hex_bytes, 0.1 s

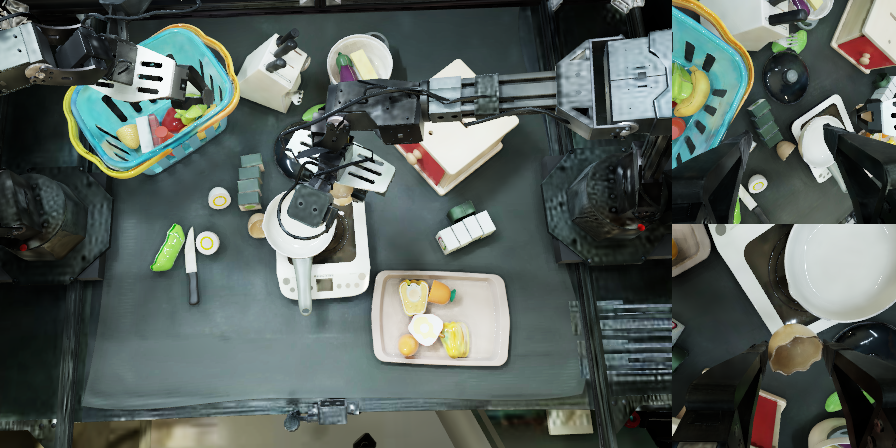R 4 808 268, 0 99 -16, -90 7 43, 40. L -202 683 364, 50 83 25, 85 -41 -33, 56. Camera 935, 0 97 26, 100 0 0

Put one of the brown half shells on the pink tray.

83A6A081F79D7EF8ECFFF70A8398487D079897C123
